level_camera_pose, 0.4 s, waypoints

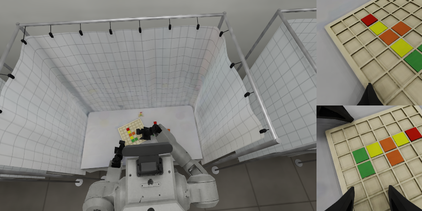R -152 1308 361, -69 72 -7, -9 2 100, 44. L -291 1336 301, 7 62 78, 98 11 -17, 0. Camera 1355, 0 90 45, 100 0 0
R462827340431572493491502600044 L427834325507562578598511483000

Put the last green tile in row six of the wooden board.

R479828344430567525539506592045
